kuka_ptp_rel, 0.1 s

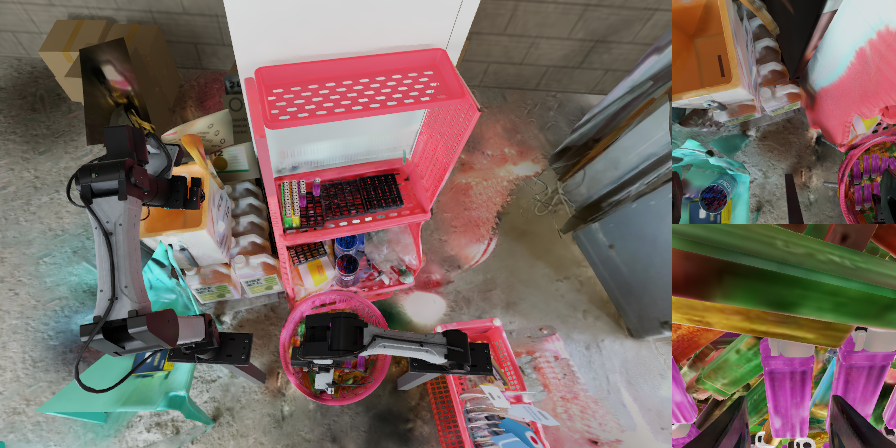R joints 89 166 73 3 10 -90, 38 13 -308, 18 0 -98, 1 100 0, 41. L joints 12 76 98 -84 7 11, 272 347 303, 47 -2 -88, -2 -100 1, 98. Camera -161 -19 981, 48 2 -88, 4 -100 0

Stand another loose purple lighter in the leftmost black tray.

R: PTP_REL {A1 0.54, A2 0.27, A3 0.31, A4 0.57, A5 0.00, A6 -0.49}
R: GRIP(36.8)
